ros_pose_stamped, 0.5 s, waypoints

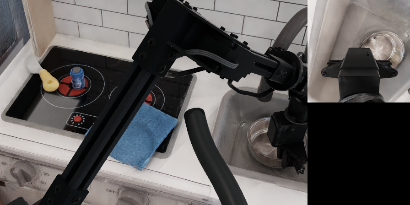R 322 -235 -30, 1 -1 -100, 90 44 0, 6. Camera -187 -181 567, 67 22 -71, 31 -95 0
pose: {position: {x: 0.3221, y: -0.2352, z: -0.0303}, orientation: {x: 0.530, y: 0.848, z: -0.003, w: 0.006}}
gripper: {position: 0.0065}

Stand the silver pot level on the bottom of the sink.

pose: {position: {x: 0.3214, y: -0.2336, z: -0.0335}, orientation: {x: 0.530, y: 0.848, z: -0.003, w: 0.004}}
gripper: {position: 0.0316}
